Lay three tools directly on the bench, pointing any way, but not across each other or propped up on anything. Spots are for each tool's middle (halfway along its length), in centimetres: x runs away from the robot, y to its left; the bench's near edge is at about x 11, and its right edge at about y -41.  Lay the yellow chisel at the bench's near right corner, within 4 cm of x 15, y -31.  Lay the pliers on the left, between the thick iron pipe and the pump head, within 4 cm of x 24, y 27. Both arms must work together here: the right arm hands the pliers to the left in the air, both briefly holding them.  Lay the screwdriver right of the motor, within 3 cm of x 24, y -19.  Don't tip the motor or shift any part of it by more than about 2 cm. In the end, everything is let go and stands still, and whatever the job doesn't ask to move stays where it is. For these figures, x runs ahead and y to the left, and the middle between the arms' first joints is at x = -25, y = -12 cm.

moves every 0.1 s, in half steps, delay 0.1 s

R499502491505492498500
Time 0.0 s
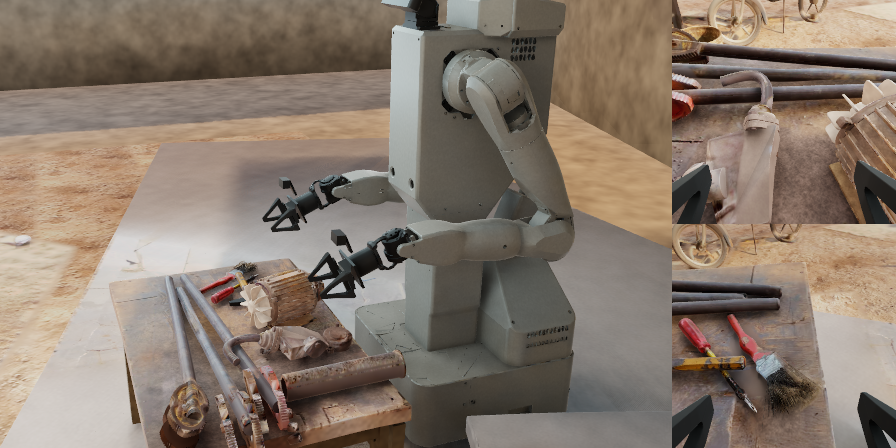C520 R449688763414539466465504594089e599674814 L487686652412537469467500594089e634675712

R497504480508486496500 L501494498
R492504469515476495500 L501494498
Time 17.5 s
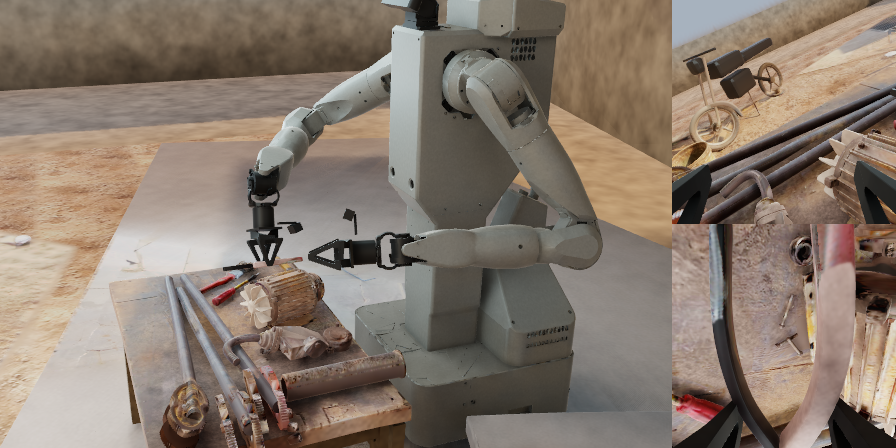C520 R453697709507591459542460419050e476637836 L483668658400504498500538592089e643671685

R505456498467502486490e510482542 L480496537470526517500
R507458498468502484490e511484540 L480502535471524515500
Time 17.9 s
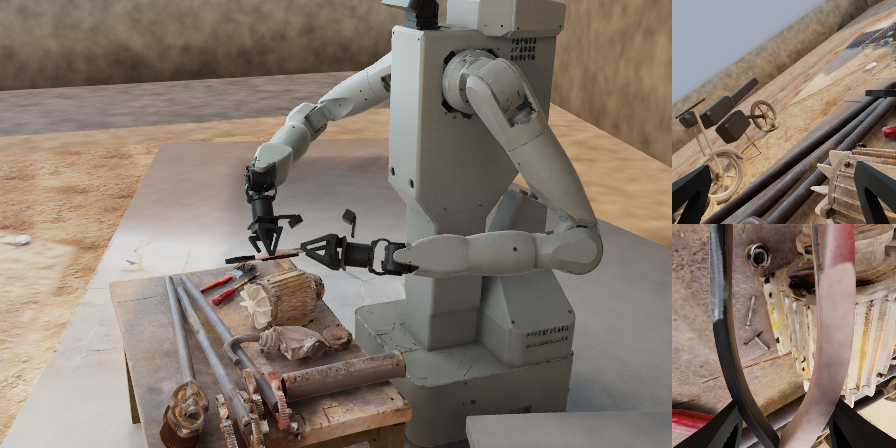C520 R454691709515579441535440429050e479635844 L479667666401493516509557582089e640671676

R504460495467502486490 L478498537470524517500
R505466498468502484490 L479498535470524517500
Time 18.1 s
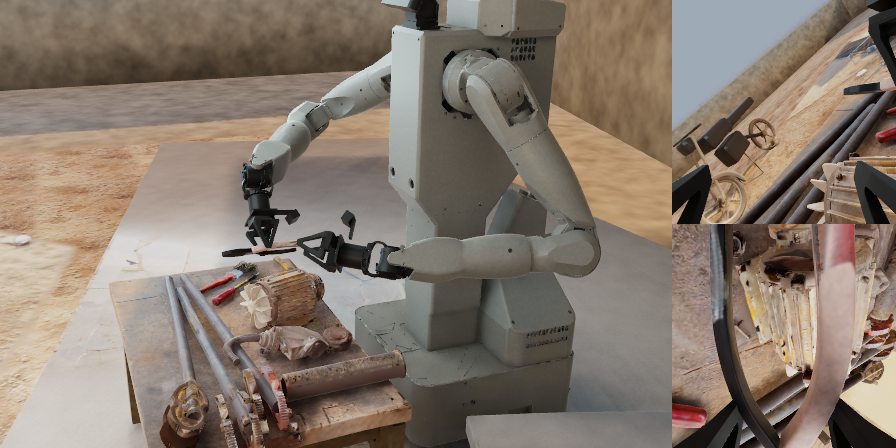C520 R453686708518571432532431435050e480635847 L478667670404490525513565575089e638672672

R506464496468502484490 L477498534470524517500
R504468500470500484490e511496521 L479498535472524517500
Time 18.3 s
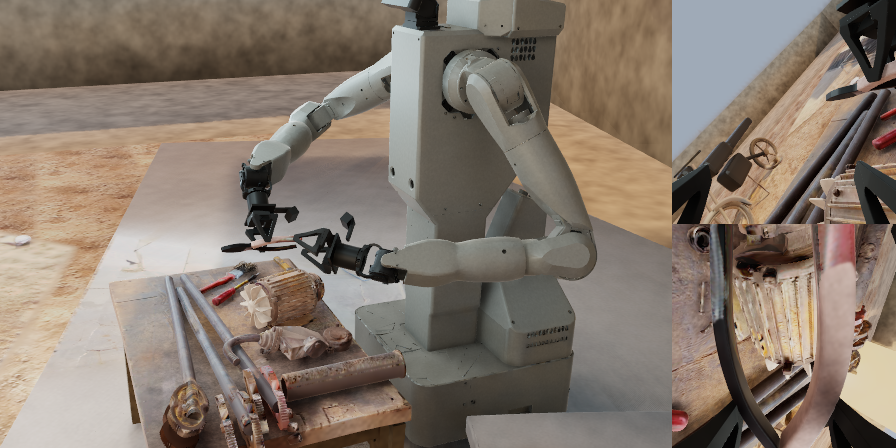C520 R453683707520562425528423443050e482635849 L476667674407488535515573566089e635672668

R505464498468502484490e510494519 L479498535472524517500
R501462498467502486490 L479498535471524515500
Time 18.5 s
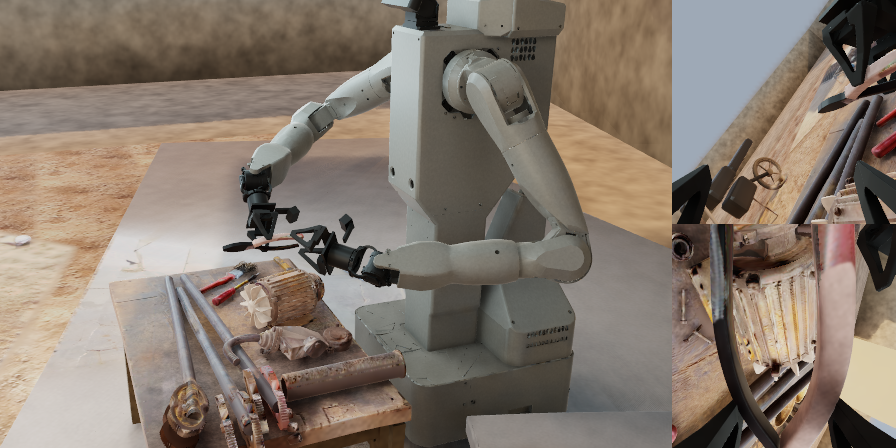C520 R454682707523556420524417449050e483636850 L474667677410486542516579560089e632672666

R495456496465502485490 L476498536471524515500
R500462496467502486490 L476496536472524517500
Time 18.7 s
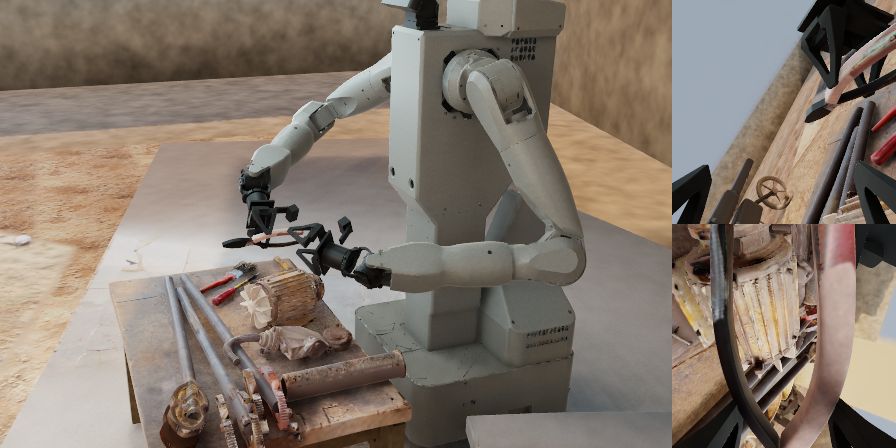C520 R453678707524543413519410461050e484636852 L472668683416487553516586548089e627673662

R506466496468502484490 L477496534472524517500
R506462496466502483490 L479498535472524517500e445490441
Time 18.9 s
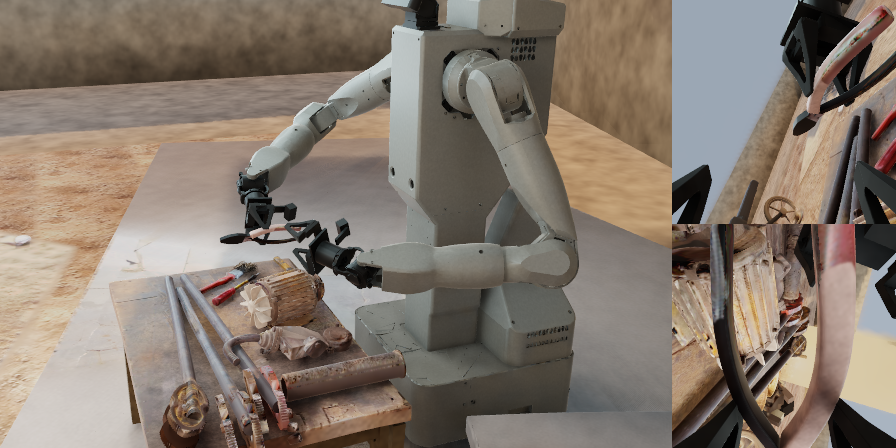C520 R452675707525533409515406470050e486637853 L470668687422488561515591538089e622674659

R504462495466502483490e506506500 L477496534472524517500e443482430
R505464493468500484490e503504497 L479498528468524516500
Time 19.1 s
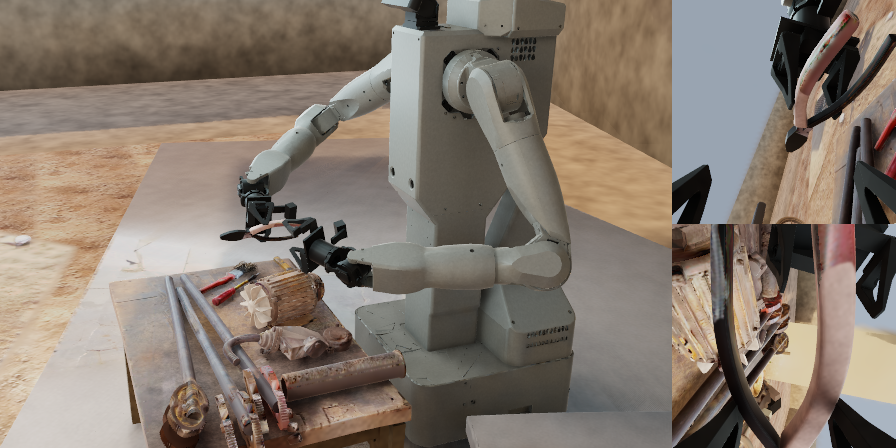C520 R453673707525524406511403478050e487638853 L469668690426488566512594531089e618673656

R500466494480500490490 L482494508481514512500
R494462493482502496490 L486492510486510510500e465480451
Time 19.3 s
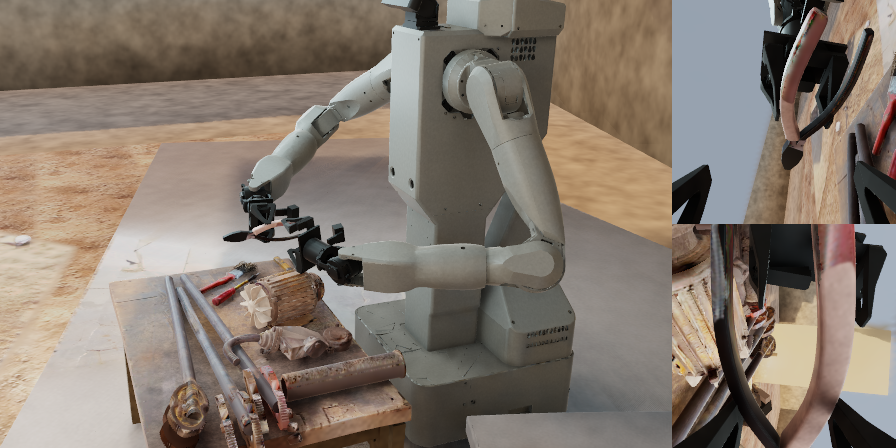C520 R454673707526513404505401488050e488639853 L467668693434493575509598517089e612671649

R498464495483502494490 L492500523486512508500e466472443
R500470494483500494490 L494510521483514506500
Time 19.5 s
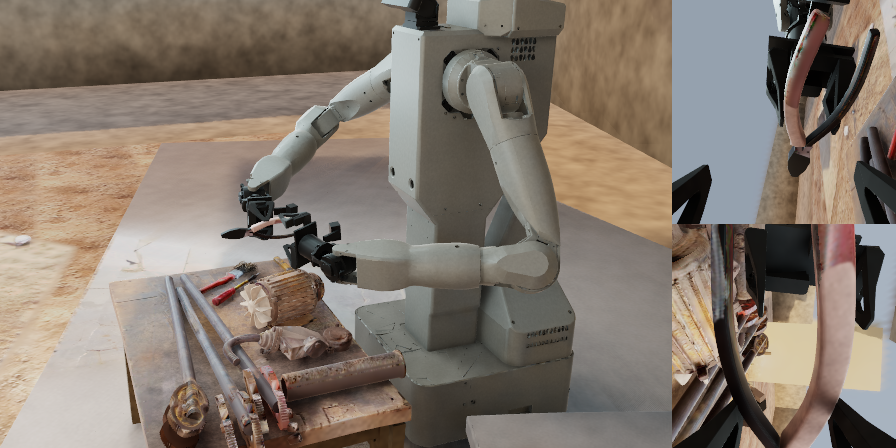C520 R453671707526510404504401490050e488639853 L466666695436491576506598517089e609671647

R502478494488500493490 L483492494486508508500
R502478494491500497490e490490498 L487492500492506505500e474474456
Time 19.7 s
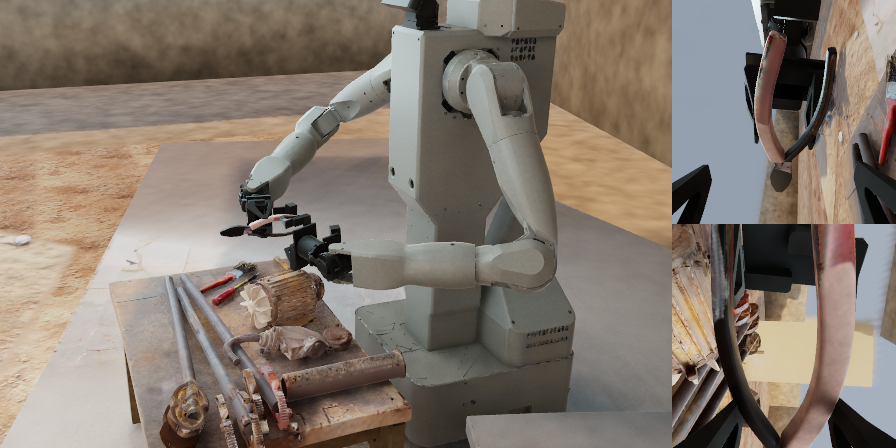C520 R453670707525505403503400495050e488640853 L465669698440496580505600508089e606668642

R503478497492498497490e487484501 L496500511492506504500e476468449
R497474497494498500490 L494504511490508505500
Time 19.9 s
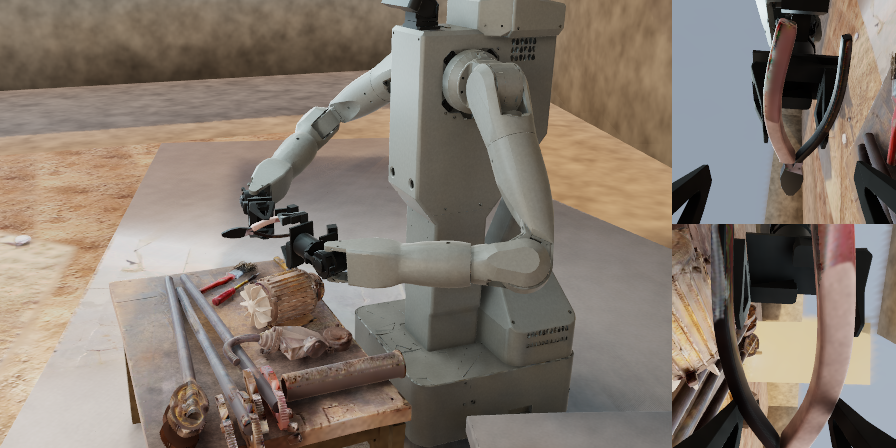C520 R455671706526504403501400496050e488640853 L465668700443496582504600507089e603667639

R488466498492500499490 L485492494486506508500
R492470499494502500490 L487492501491506507500e473476464
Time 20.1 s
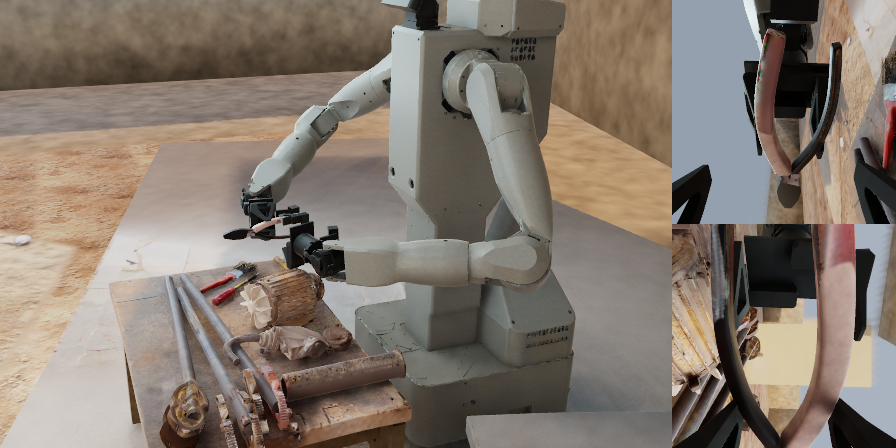C520 R454670706526504404501400497050e487639852 L464669700445500583502600502089e602664635

R501484498 L495496507e482478468
R504494500
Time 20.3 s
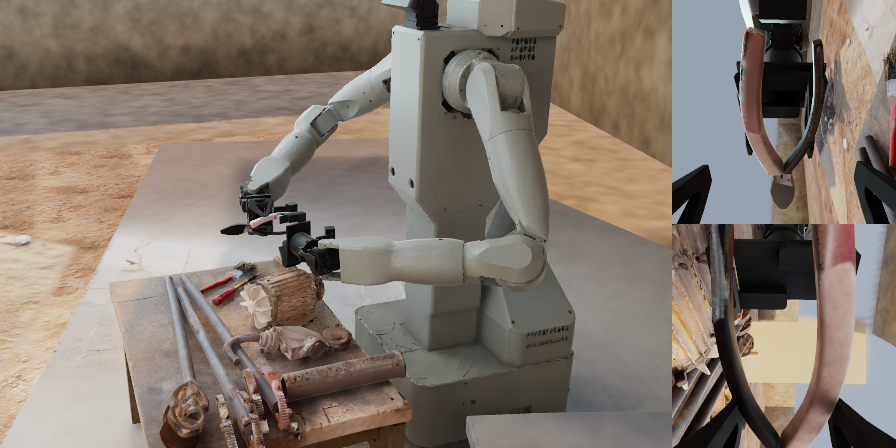C520 R453668706526502403501400498050e487639853 L463669700446499584501600501089e599664634

L495494485
hold
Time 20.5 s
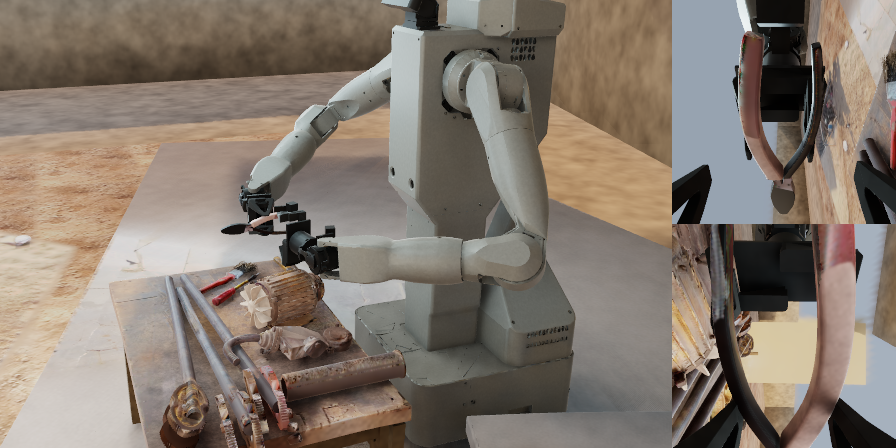C520 R454668706526502403501400498050e487638853 L463668701447500585500600500089e598662631

hold
hold
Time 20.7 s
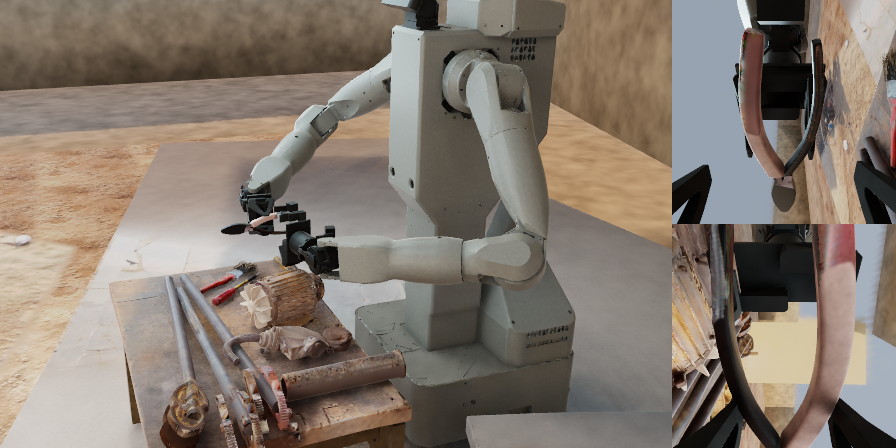C520 R454668706526502403501400498050e487638853 L463668701447500585500600500089e598662631

hold
hold
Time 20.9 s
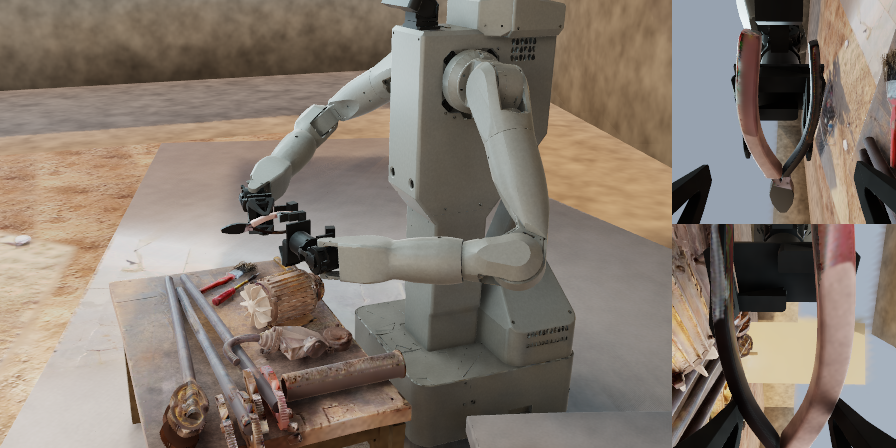C520 R454667706526502403501400499050e487638853 L463668701447500585500600500089e598662631

hold
L499498519500498500495
L498496535499498502495
L499496544e486498497
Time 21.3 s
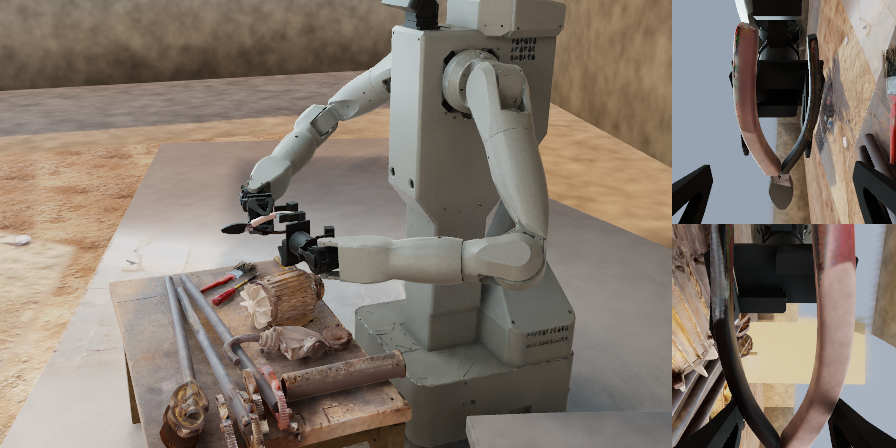C520 R454667706526502403501400499050e487638853 L463669701445501584500600499086e598662631

L501496539e485494490
L497496526499502502494
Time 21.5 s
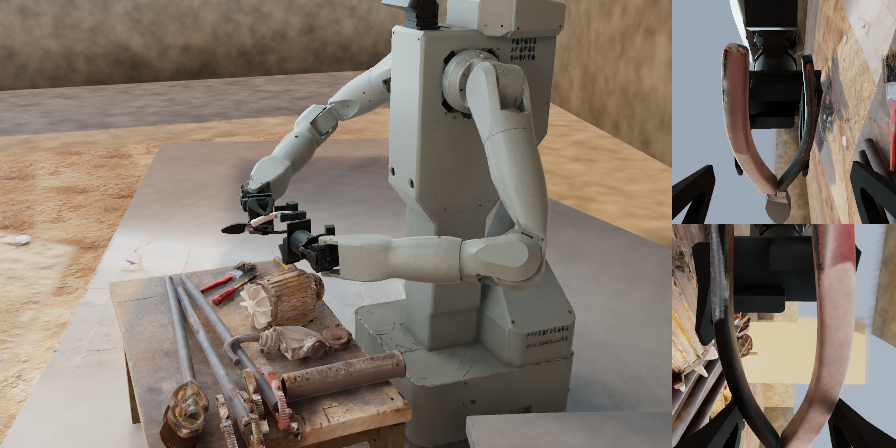C520 R454667706526502403501400499050e487638853 L464670707446501584500600499084e598662632

L486486508499498504494
L487490512
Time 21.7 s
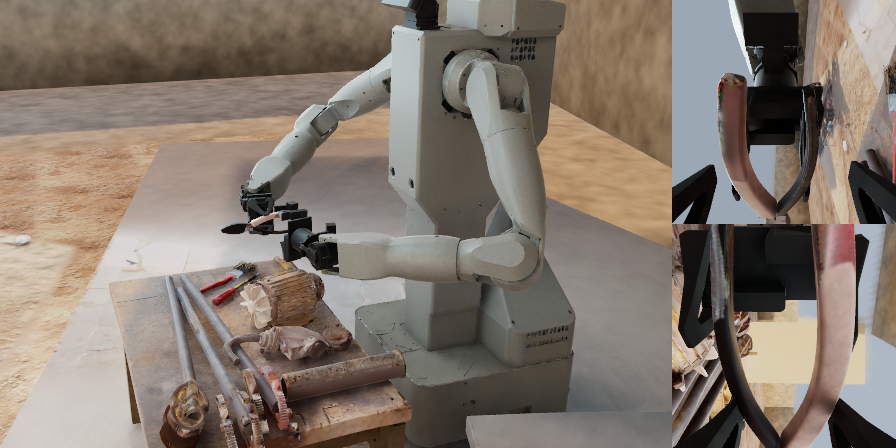C520 R454667706526502403501400499050e487638853 L463669709446501584499600499080e597662631

L494498517e484494492
L495500519e483492489
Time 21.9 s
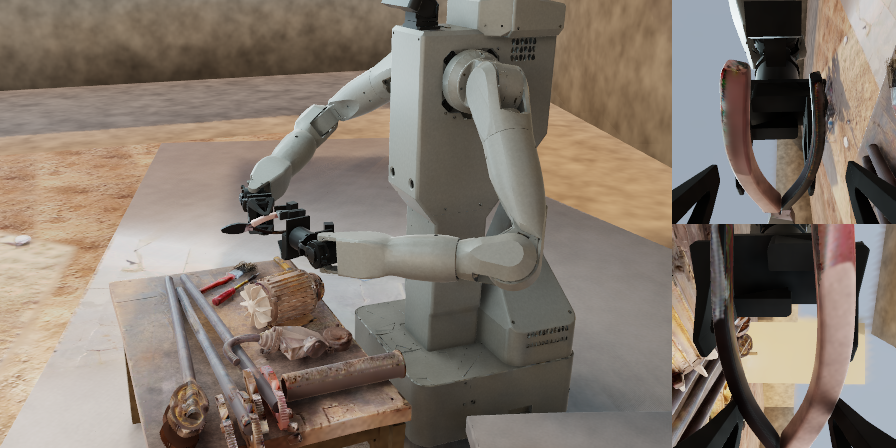C520 R454667706526501403501400499050e487638853 L462669709445501584499600498079e596662631

L494496515
L490490505
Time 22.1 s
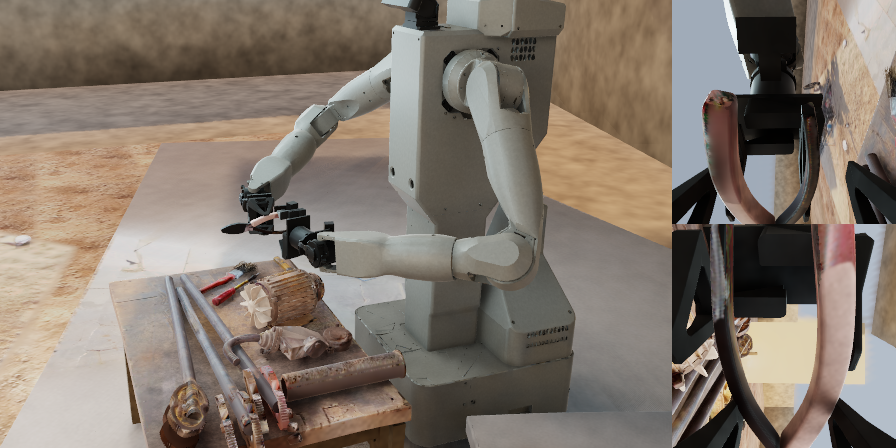C520 R454667706526501403501400499050e487638853 L462670712446501584499600498079e594662631

L493494502502500501466
L497498501503500499466
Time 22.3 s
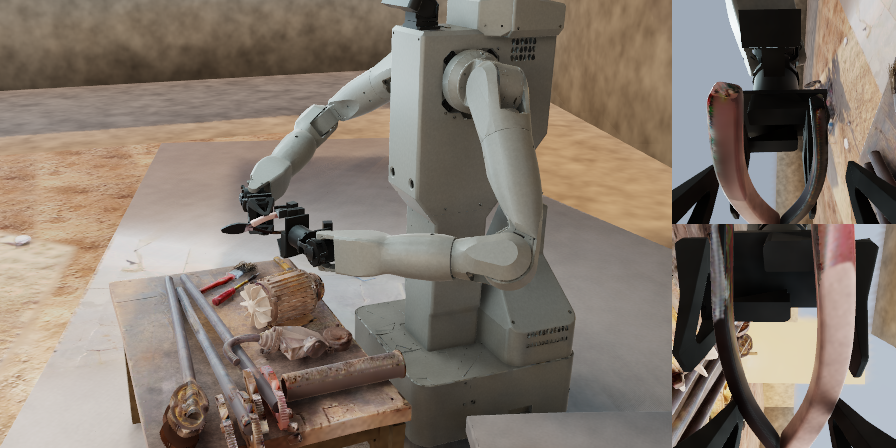C520 R454667706526502403501400499050e487638853 L461669712446501584499600498072e594662631

L499498502501500498460e494490487
L501500503500500500460e493488485
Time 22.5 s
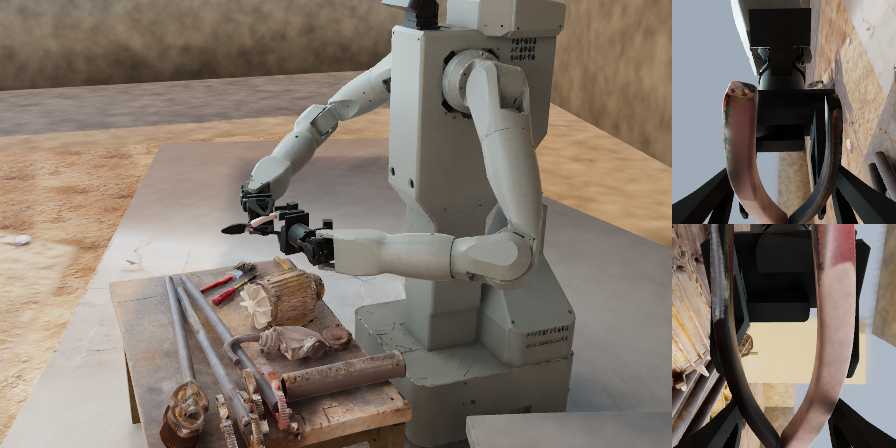C520 R454668706526502403501400498050e487638853 L461668712446500584498600499058e593661630

L499500502500500500460
R500500496 L498500499500500500460
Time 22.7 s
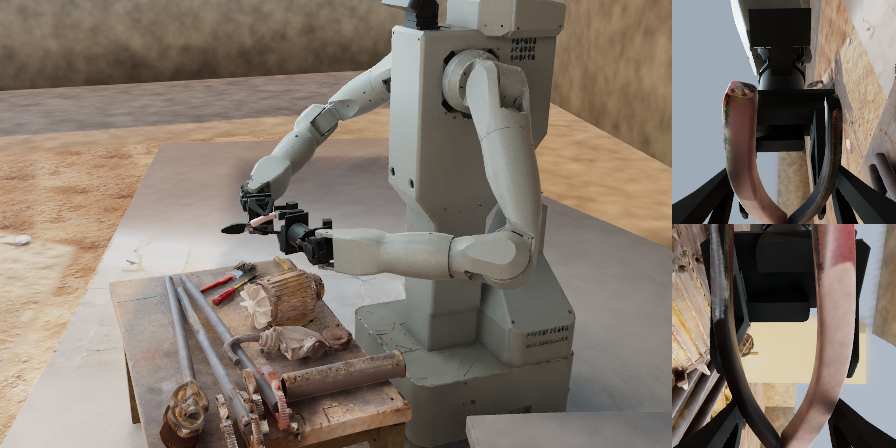C520 R453668707526502403501400498050e487638853 L461668713446500584498600499058e593661629

hold
hold
hold
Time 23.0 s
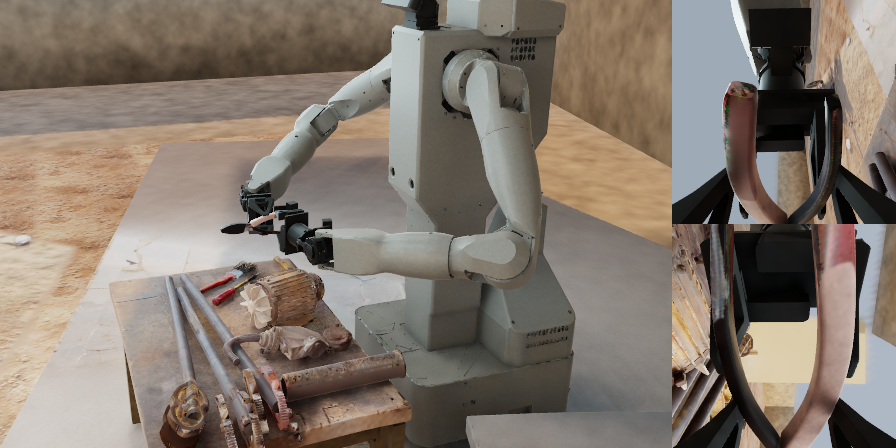C520 R453668707525502403501400499050e487638853 L461667713446500584498600499058e593660629

hold
hold
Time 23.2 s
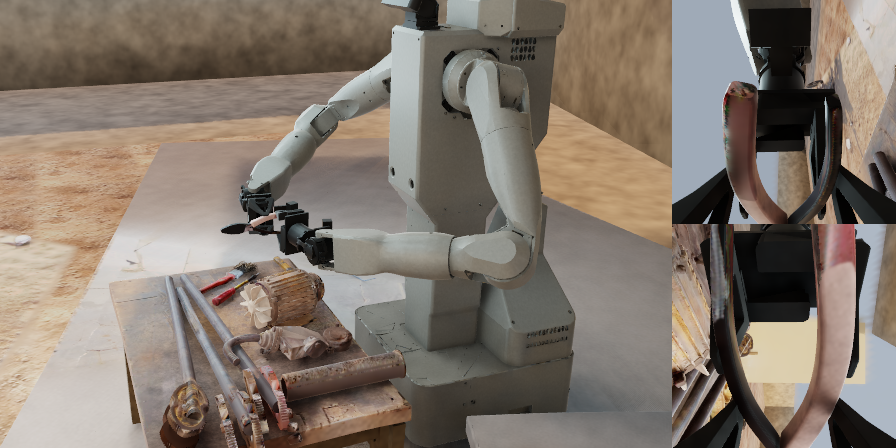C520 R454668706526502403501400499050e487638853 L461667712446500584498600499058e593660629

hold
hold
R500500500500500500515
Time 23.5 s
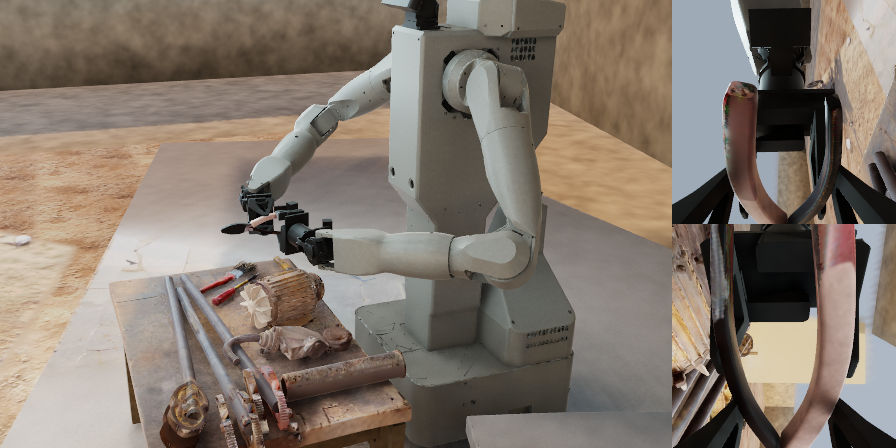C520 R454668706526502403501400499050e487638853 L461667712446500584498600499058e593660629

R500500500500500500515
R500498500500500500520
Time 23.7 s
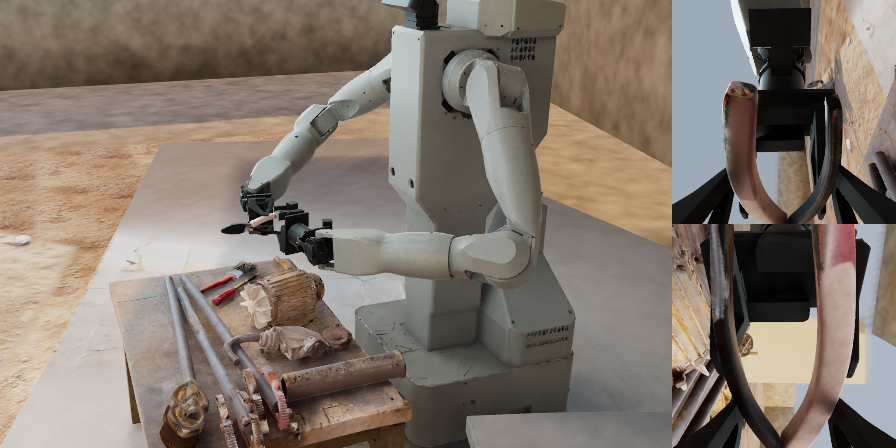C520 R454667706526501403501400499056e487638853 L461668712446500584498600498058e593660629

R501502503500500500509 L500496500
R492502527504498501500 L504496482496500499490
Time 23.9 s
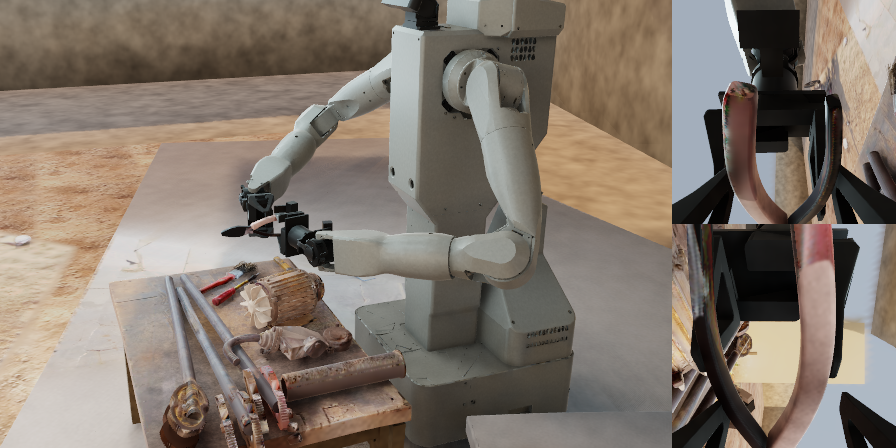C520 R454667706526501403501400499068e487638853 L461669712446501584499600498058e593660629

R481504551505496504500e495464530 L510496467494500498490e510470467
R470512559514494514500e488454532 L518496445487498495490e519454449
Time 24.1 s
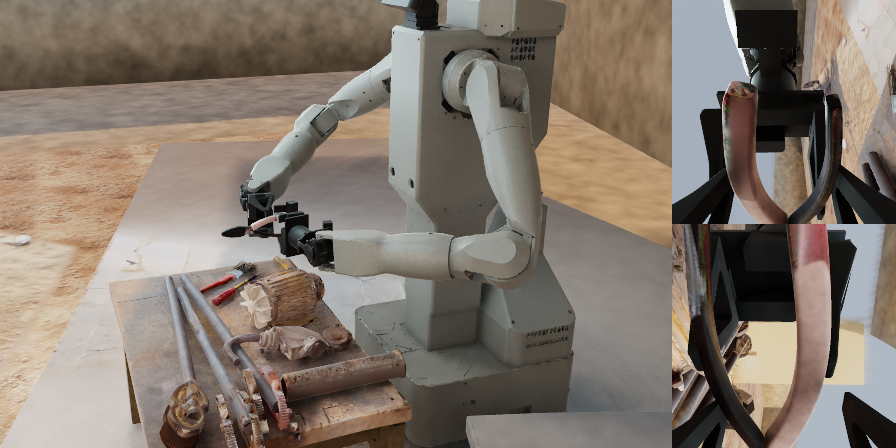C520 R454666708527501404501400499070e487637854 L462669712446502584500600498058e593659628

R458524555524494522500 L520498422479496494490
R467528537521496518500 L516486433484498498490
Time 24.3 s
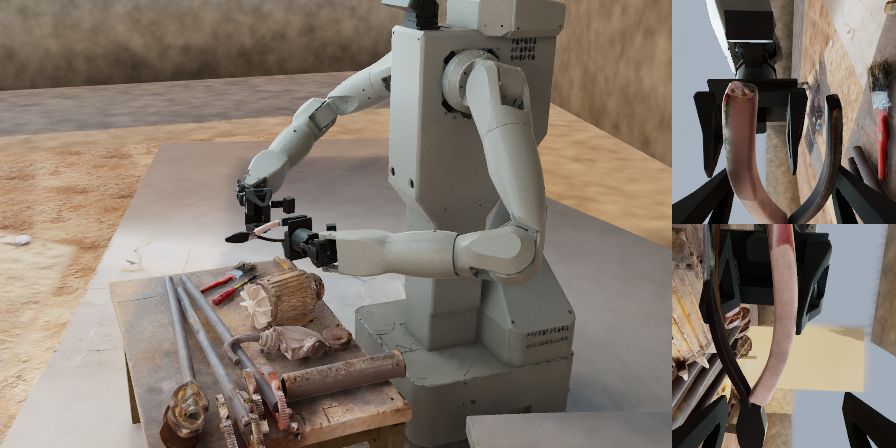C520 R452666712529503404504400498070e486634856 L464671709447507584503600493058e594656625

R475534521522494517500 L520482441482498496490
R482544508527490520500e474476488 L526490441474498490490
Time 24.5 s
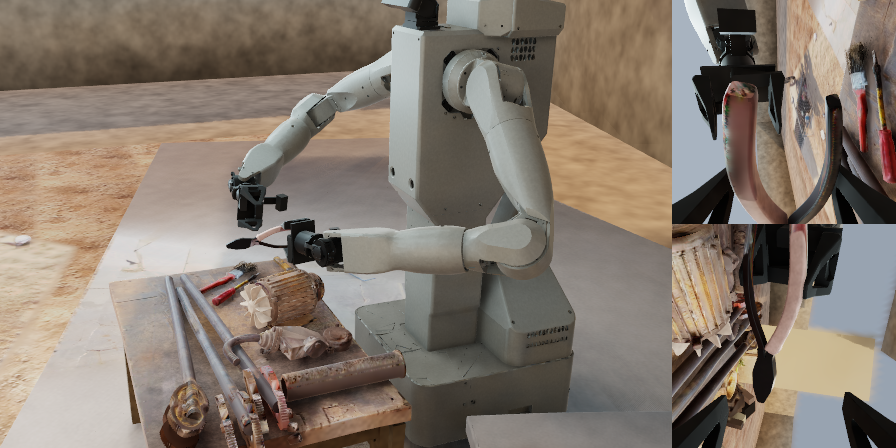C520 R447666715529511405512401492070e484630857 L466672700445515582505599485058e598650619

R487542506522492517500e474476488 L524484458481500495490
R477528498521492518500 L519482447478498496490
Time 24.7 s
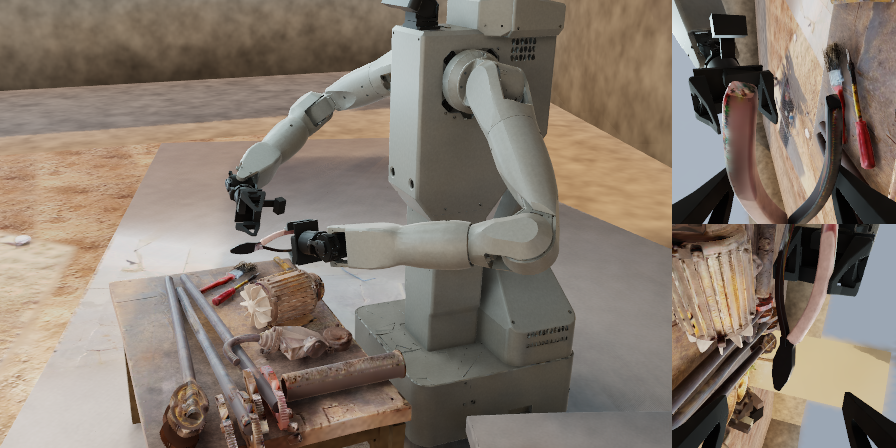C520 R446670716531520407518403485070e483629857 L469673696446525581510597477058e600646615

R472530496524492522500 L521492433473496492490
R481534499521494518500 L519486454481498495490
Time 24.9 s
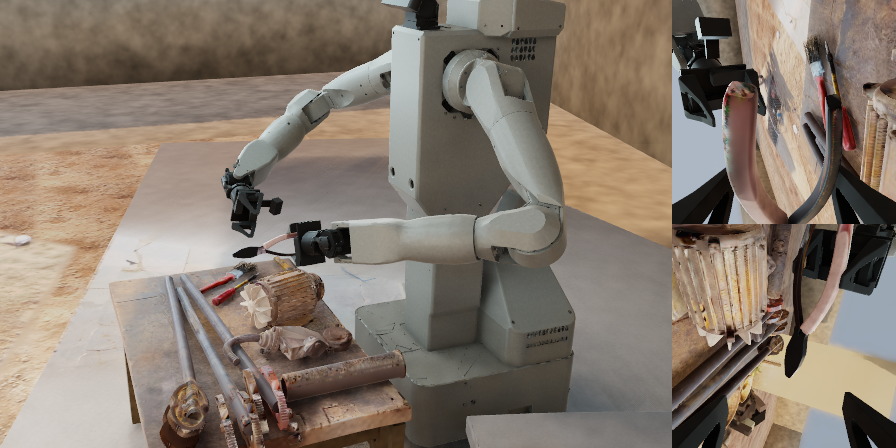C520 R443672715532529410526406479070e480627855 L472674688447536577514593466058e603640611

R487536500522492517500e475478482 L518484451481500495490
R484548503527490520500e470472478 L521492437473498492490
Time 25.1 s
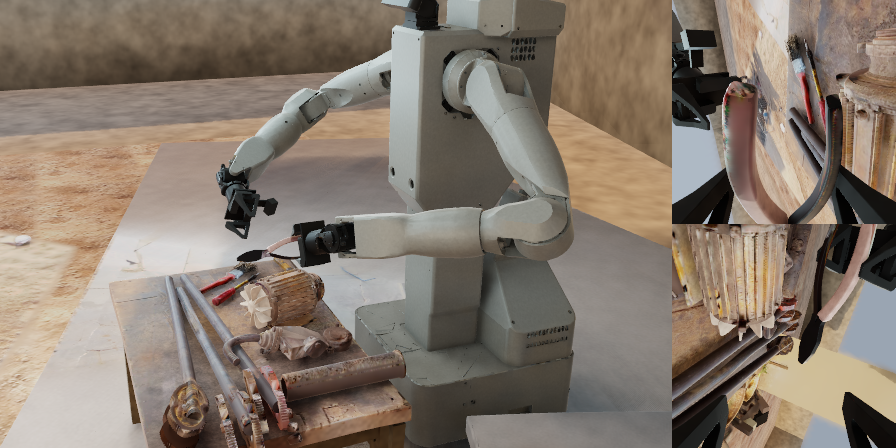C520 R442673714532536412532409475070e477625852 L475674683448544573517589459058e605635607

R480540503525492520500 L515486452479498494490
R470518493518494520500 L519484454479500494490
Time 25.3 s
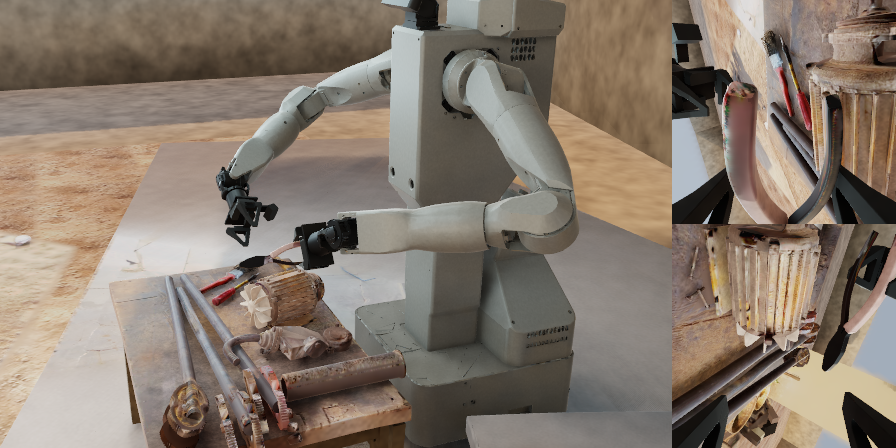C520 R441679715533546417539414467070e475623851 L477675678449552569521585451058e606630605

R473530498522492521500 L522490440473498492490
R482538502522494517500e472472477 L517488453479498494490
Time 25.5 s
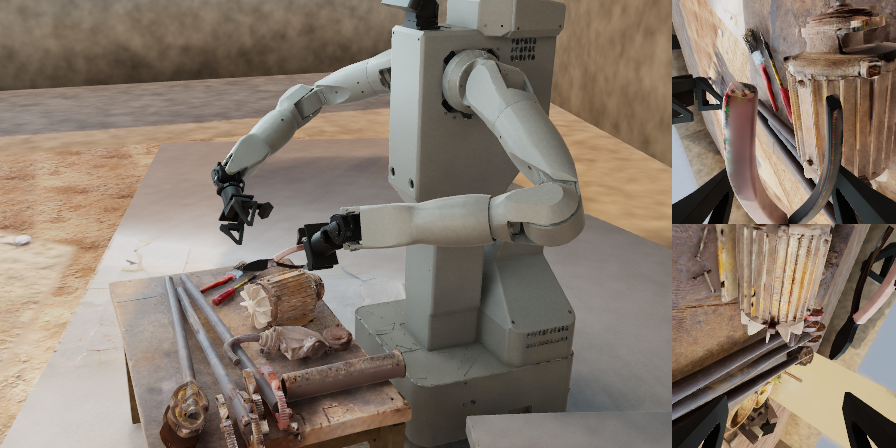C520 R438678713531551420545418465070e473622848 L479676672451560563524579444058e608626603

R487540501522492517500e470466476 L519486454479500494490
R474536501525492524500 L522492440473500492490
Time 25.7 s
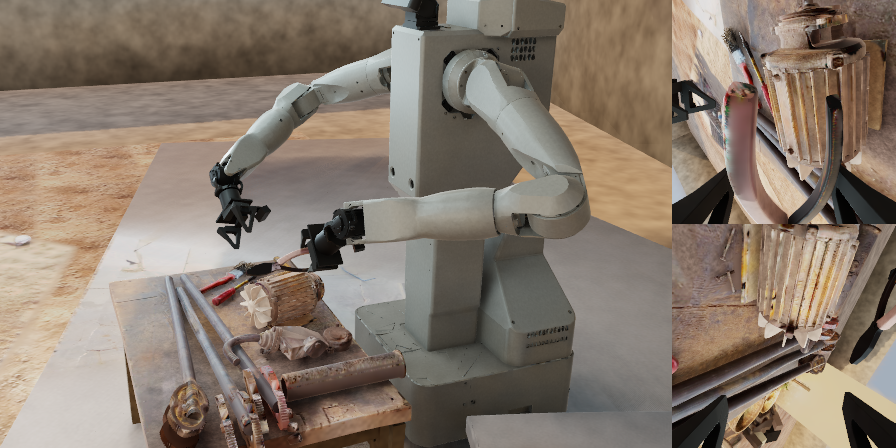C520 R437681713531557424549422462070e471620846 L481676669452565559527575439058e609622601

R468518499520494520500 L515490452479498494490
R478522496519494518500 L517490453479498494490
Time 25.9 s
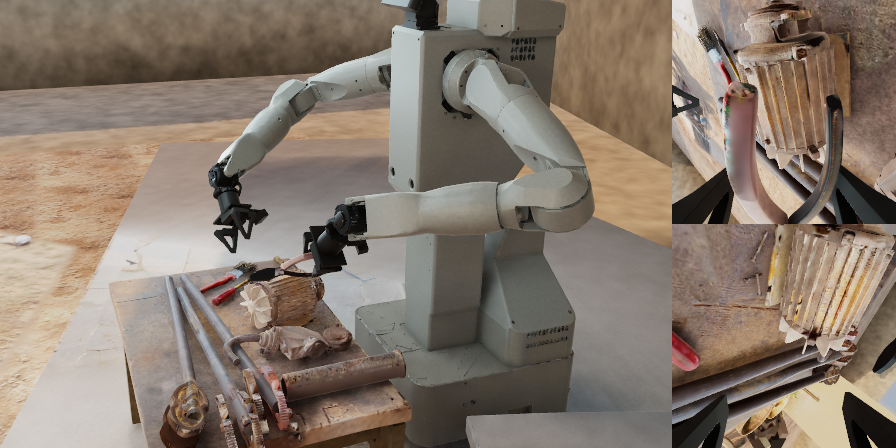C520 R435684713528566430557430457070e468617843 L484677662455573551530566431058e610618600

R478542502526492522500 L523494443471498491490
R485544507522492517500e480484473 L517492453477500494490
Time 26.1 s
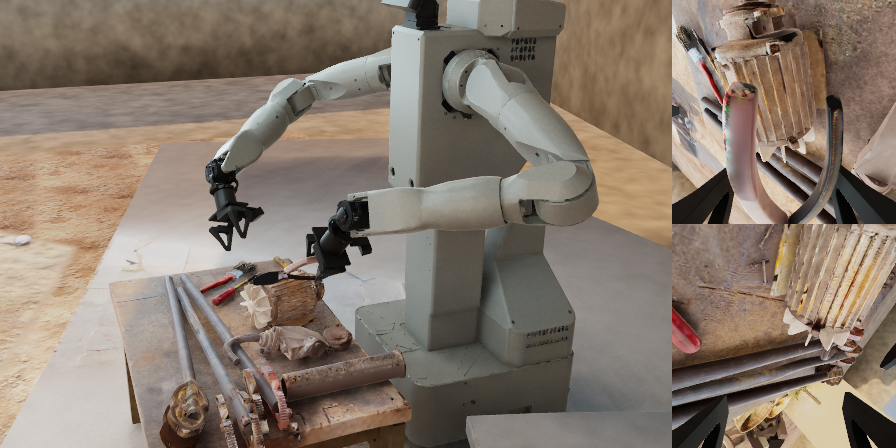C520 R432684711525571434562436455070e466616841 L487677657458579545533559426058e611615598

R488540504520492516500e481484472 L518492451477500494490
R475534504524492522500 L520496439471498491490
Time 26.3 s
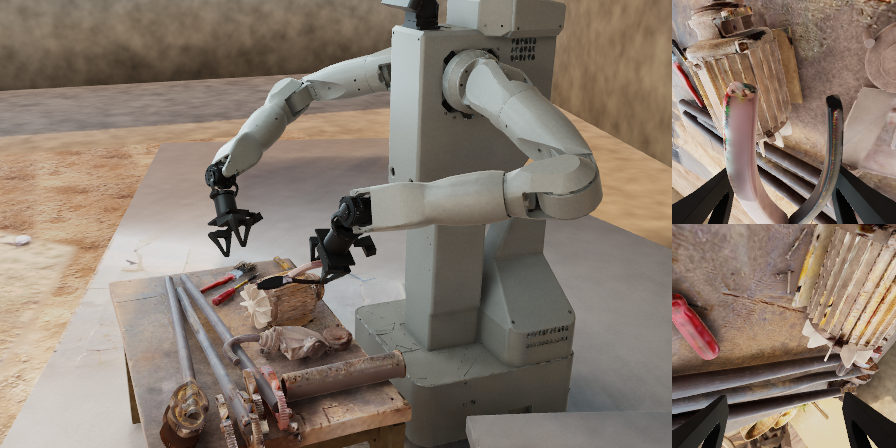C520 R433689711524577440567443453070e464615838 L489677652460584537535551422058e612611597

R471526502520496520500 L517494453477500494490
R484530498521492518496 L518492451477500494490
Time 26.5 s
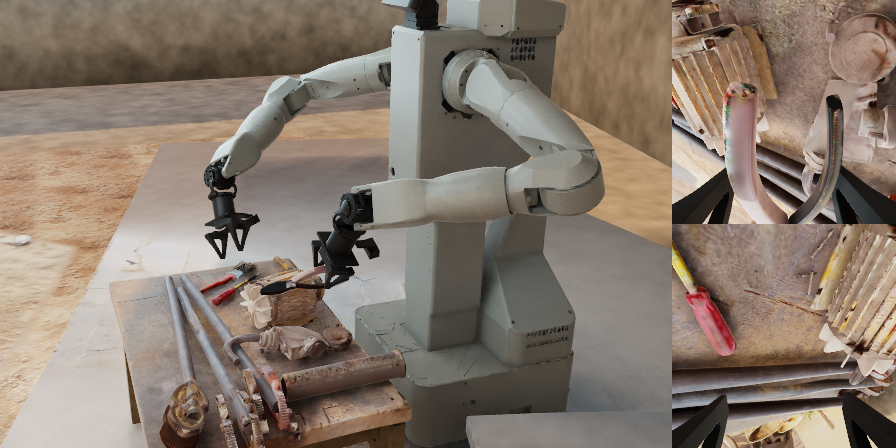C520 R430690711520581445571449451070e463614836 L491678648463588531537544419058e613610597

R485548507526490522500 L522496440471498491490
R488546508522494517500 L519496449477498494490
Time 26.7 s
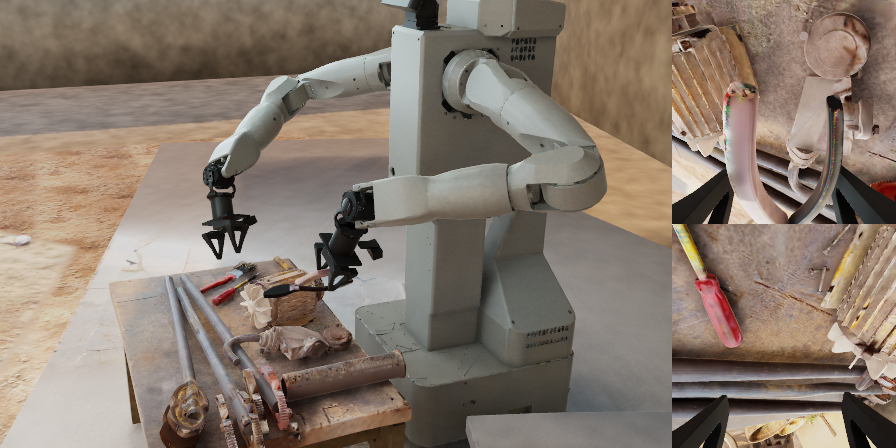C520 R428692710515586451576459450068e461613832 L494679642467592522539535415058e614607596

R490540503520494516495 L517500449477500494490
R484546509524492522495 L522506442471500491490
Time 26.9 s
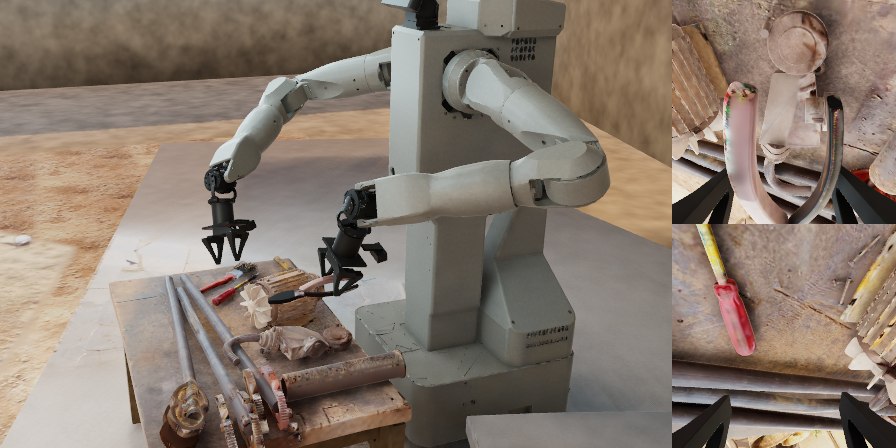C520 R427695709511589457580466450065e460613829 L497679637470594514541526413058e615605596

R482542513523494519500 L517506449475500493490
R495542507518494515490 L514520456481500495490
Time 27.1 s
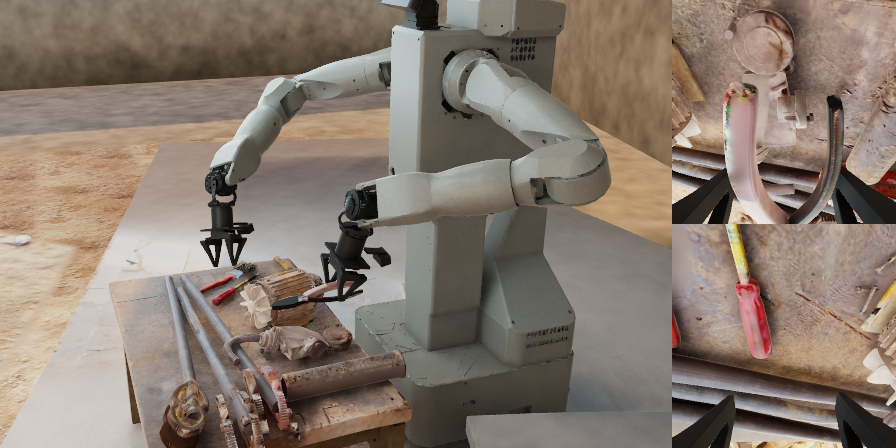C520 R425699710505593463583475450061e459613826 L500681631473596505542516411058e615605596

R496548511521492518490 L512534455479498494490
R494554515523492519495 L520548452476498491490
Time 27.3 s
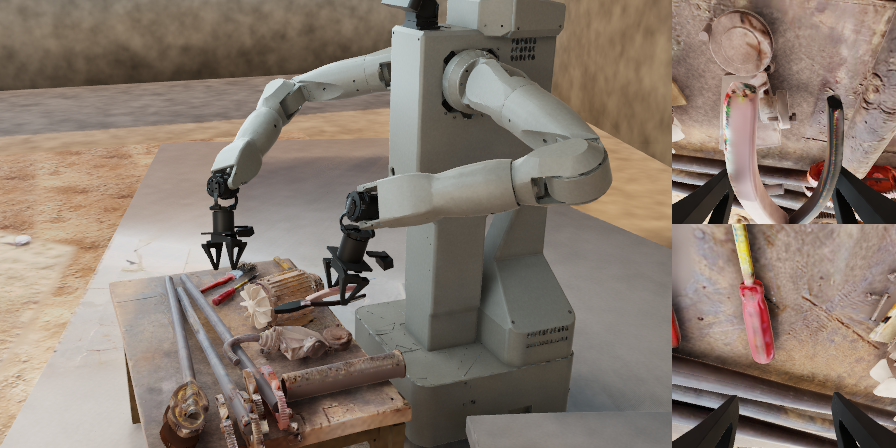C520 R425701709502595468585482451054e459614823 L501683628475597499541510409058e615604596

R500548511519494513495e504524478 L512560468485498494490
R499536508515496512494e506526483 L500562489
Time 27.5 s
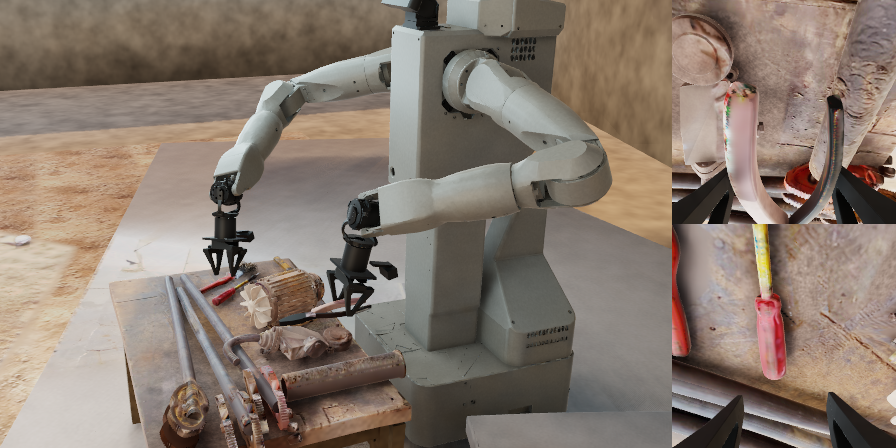C520 R425705710497597474587490453050e458615821 L504688622479597491542500409058e615606596

R498534512511498510500 L499558497
R504538518512498507500 L496544500
